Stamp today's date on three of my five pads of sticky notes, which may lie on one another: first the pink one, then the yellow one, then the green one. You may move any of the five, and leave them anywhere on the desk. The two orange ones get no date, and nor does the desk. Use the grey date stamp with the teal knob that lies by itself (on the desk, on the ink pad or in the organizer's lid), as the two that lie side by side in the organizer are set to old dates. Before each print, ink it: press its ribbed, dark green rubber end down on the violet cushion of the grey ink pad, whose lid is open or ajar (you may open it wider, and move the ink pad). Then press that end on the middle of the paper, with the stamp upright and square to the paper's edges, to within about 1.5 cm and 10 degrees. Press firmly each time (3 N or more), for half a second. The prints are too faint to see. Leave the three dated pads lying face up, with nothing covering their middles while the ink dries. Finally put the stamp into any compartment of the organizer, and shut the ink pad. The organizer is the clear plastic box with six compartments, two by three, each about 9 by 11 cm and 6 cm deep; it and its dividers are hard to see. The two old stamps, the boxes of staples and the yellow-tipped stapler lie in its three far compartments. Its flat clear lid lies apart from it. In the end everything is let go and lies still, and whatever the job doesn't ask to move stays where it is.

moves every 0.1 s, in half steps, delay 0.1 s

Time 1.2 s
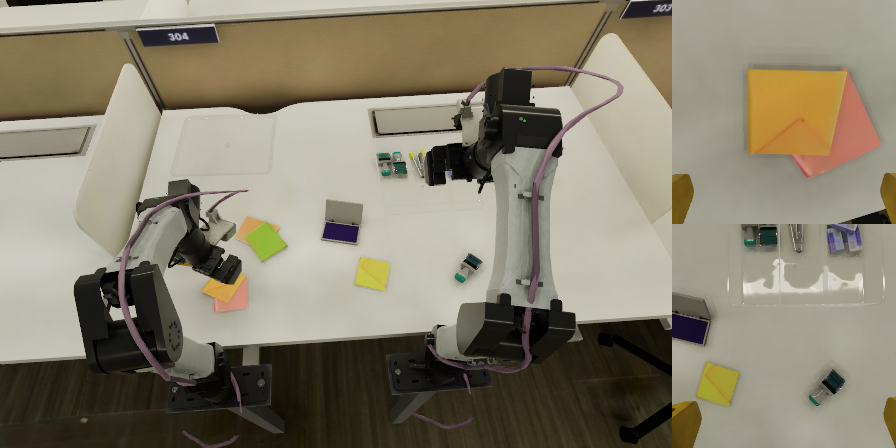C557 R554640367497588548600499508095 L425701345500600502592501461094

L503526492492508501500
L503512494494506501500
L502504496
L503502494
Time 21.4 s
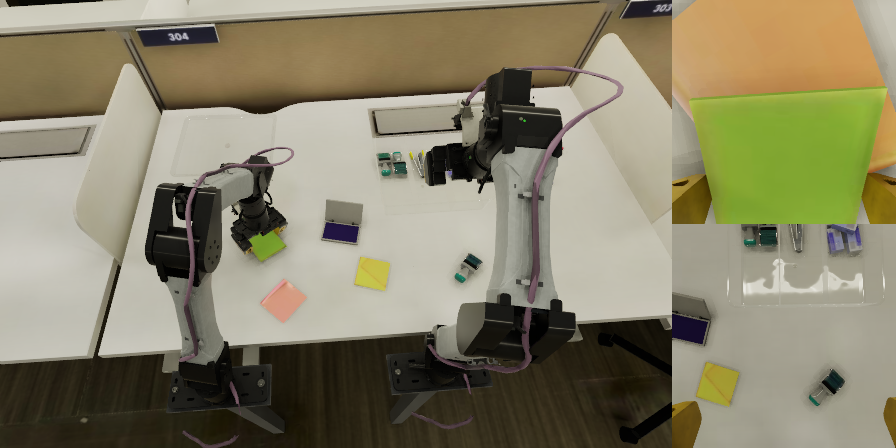C557 R554640367497588548600499508095 L447715374498600496577505564074

L606436442504502498500
L629444429508502497500
L632466419507504495500
L627484416502502496500
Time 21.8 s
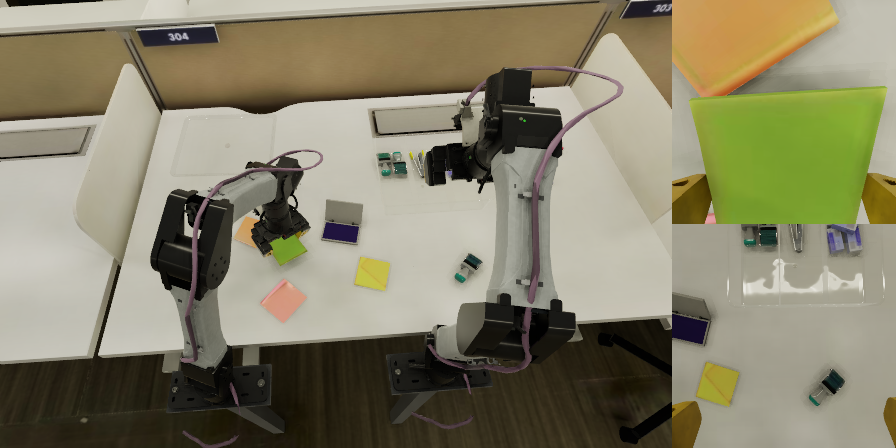C557 R554640367497588548600499508095 L468709365497600498582503557074

L611500435505500495500
L601506450507502491500
L562522473507498491500
L531536490505496493500
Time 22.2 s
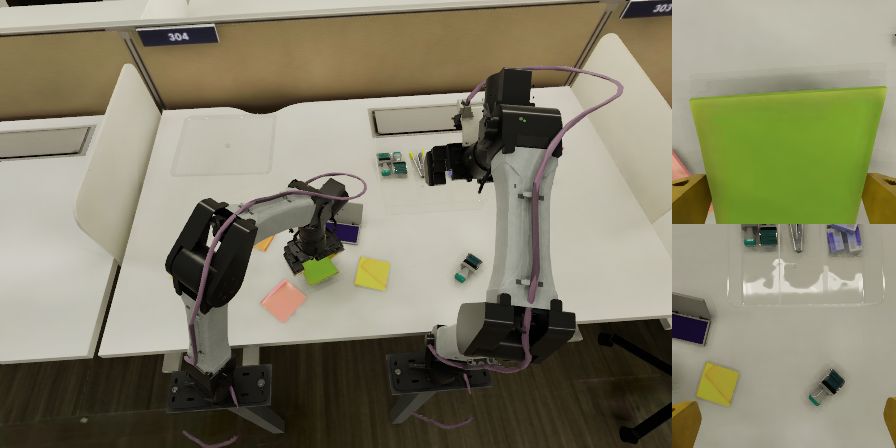C557 R554640367497588548600499508095 L485711354498600499587502549074

L504536497500492496500
L497532494498492498500
L499516494498494498500
L500504498498494498500
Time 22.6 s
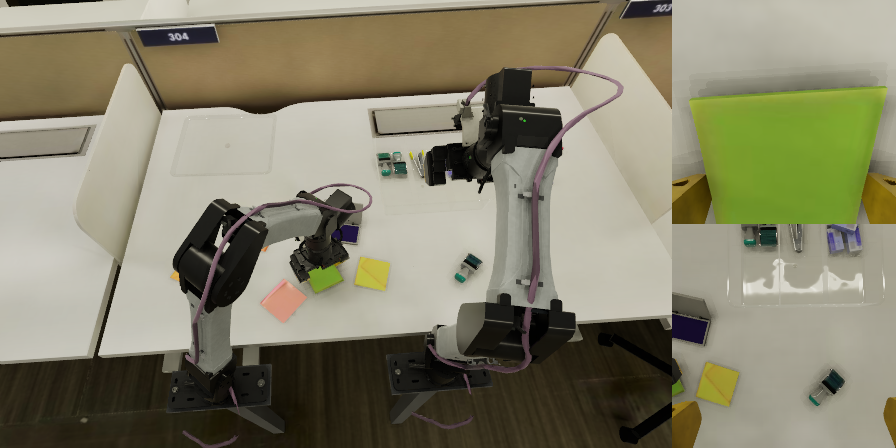C557 R554640367497588548600499508095 L484717353498600499587503550074

L502498500500494498500
L502498500500494498500
R511504507506512499500 L502498500500494498514
R520508515514522498500 L502498498500494498511
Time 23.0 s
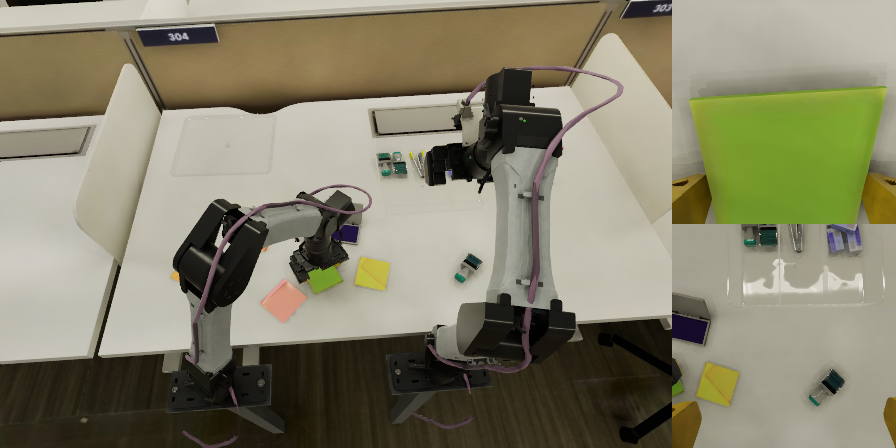C557 R555640367497588548600499507095 L485717353498600499586503550078

R536546506518540498494 L493476489496496502509
R547576497522554499494 L484454480491498505500
R554604484522564499491 L468406482493504507508
R560612485527570497494 L455360491501510506507
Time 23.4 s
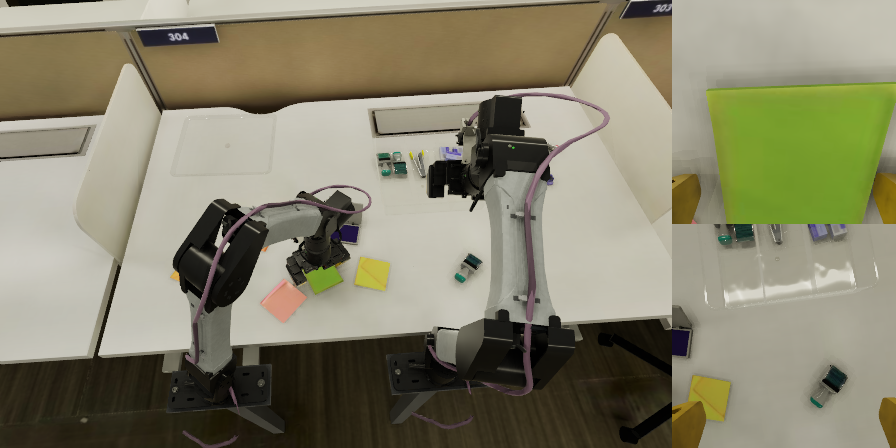C557 R558654363507587549599499488087 L483714351495600495585507551090

R564618485527572497492 L419342500512516503500
R566620488527574497494 L383348502519522506500
R564616487525570497492 L356372493519524512500
R558614487523564495495 L347392486516528516500
